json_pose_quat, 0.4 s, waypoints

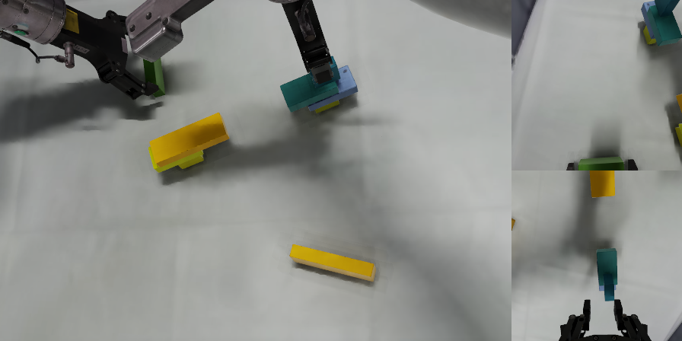R 480 -78 131, 0 -1 -100, 94 34 -1, 29. L 531 163 44, 11 -39 -91, -96 -27 0, 69. Camera 154 -199 710, 32 27 -91, 10 -96 -25
{"right": {"position": [0.480, -0.078, 0.131], "rotation": [0.002, 0.573, 0.819, -0.004], "gripper": 0.029}, "left": {"position": [0.531, 0.163, 0.044], "rotation": [0.126, 0.778, -0.593, 0.164], "gripper": 0.069}}

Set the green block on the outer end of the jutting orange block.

{"right": {"position": [0.392, -0.084, 0.132], "rotation": [-0.024, 0.683, 0.730, 0.027], "gripper": 0.035}, "left": {"position": [0.531, 0.163, 0.025], "rotation": [0.126, 0.780, -0.591, 0.165], "gripper": 0.070}}
